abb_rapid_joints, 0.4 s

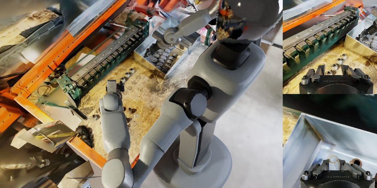R joints 4 44 -83 88 93 -16 19, 561 -189 21, 52 24 -82, 42 -91 0, 21. L joints 110 -9 -47 -124 -62 19 11, 428 190 240, 57 -59 -58, -72 -69 0, 40. Camera -148 619 1277, 35 -38 -86, -74 -67 0
T_ROB_R: MoveAbsJ [3.7,43.6,-82.8,88.3,93.3,-15.9,19.3], vmax, fine, tool0;
T_ROB_R: g_MoveTo 21.2;
T_ROB_L: MoveAbsJ [109.7,-9.3,-47.2,-123.8,-62.4,19.2,11.5], vmax, fine, tool0;
T_ROB_L: g_MoveTo 39.7;

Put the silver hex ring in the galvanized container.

T_ROB_R: MoveAbsJ [3.3,43.9,-82.9,87.6,93.1,-15.5,19.0], vmax, fine, tool0;
T_ROB_R: g_MoveTo 40.3;
T_ROB_L: g_MoveTo 39.8;
